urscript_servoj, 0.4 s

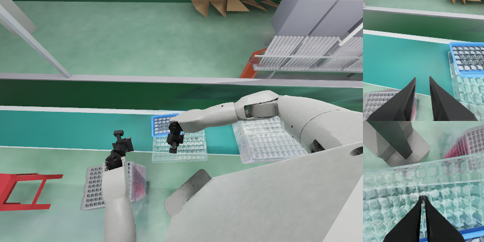R joints -34 -40 77 87 22 3 64, 394 -96 54, -25 24 -94, 70 71 0, 8. L joints 1 19 -20 -90 8 34 15, 592 118 144, 65 -39 -65, -52 -86 0, 29. Torso joints -158. Base. Head -38 63. Camera 185 10 900, 35 -27 -89, -62 -78 -1
servoj([-0.5954, -0.6981, 1.3471, 1.5163, 0.3845, 0.0469, 1.1169]) # right
rq_move(233) # right
servoj([0.0189, 0.3283, -0.3452, -1.5733, 0.1434, 0.5967, 0.2594]) # left
rq_move(174) # left
set_torso([-0.158])
set_base([0.000, 0.000, 0.0000])
set_head([-0.6604, 1.1011])

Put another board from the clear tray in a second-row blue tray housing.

servoj([-0.6728, -0.7085, 1.3315, 1.5538, 0.3577, 0.0995, 1.2227]) # right
rq_move(255) # right
rq_move(170) # left
set_base([0.000, 0.000, -0.0006])
set_head([-0.6604, 1.1029])
